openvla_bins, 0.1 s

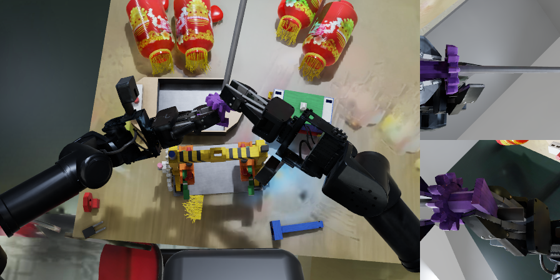R 43 -96 820, -80 -57 16, -44 39 -81, 26. L 6 -52 864, 94 -26 -22, -7 50 -86, 23. Camera 1162, 0 -24 -97

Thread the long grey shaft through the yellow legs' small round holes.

131 130 125 128 128 128 64 128 128 128 128 128 128 0
